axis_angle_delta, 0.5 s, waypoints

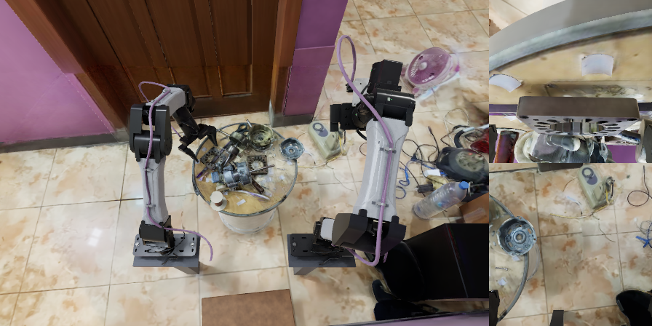R 278 -301 320, 49 -3 -87, -1 -100 3, 90. L 336 141 49, -42 -42 -80, 72 -69 -2, 89. Camera -181 -27 968, 45 2 -89, 0 -100 -2

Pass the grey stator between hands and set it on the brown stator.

right position: 0.0 0.0 0.0
left position: -0.5 -1.1 -1.6; rotation: -0.95 0.25 0.20 2.8; gripper: 9.0
